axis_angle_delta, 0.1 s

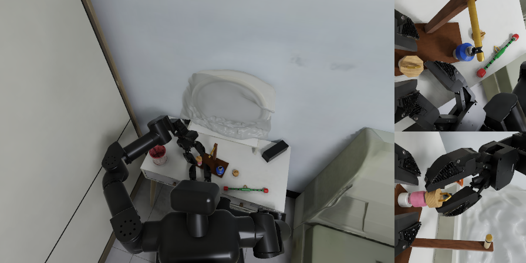R 399 -16 47, 100 3 -4, 3 -100 0, 42. L 424 -15 76, -39 -48 -78, -75 66 -3, 44. Camera -157 -5 1175, 57 0 -82, -3 -100 -2

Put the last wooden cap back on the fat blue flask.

right position: -1.3 -0.6 1.6; rotation: 0.62 0.41 0.66 5.2; gripper: 5.0
left position: 0.1 0.1 0.2; rotation: -0.66 -0.64 0.39 0.1; gripper: 4.7
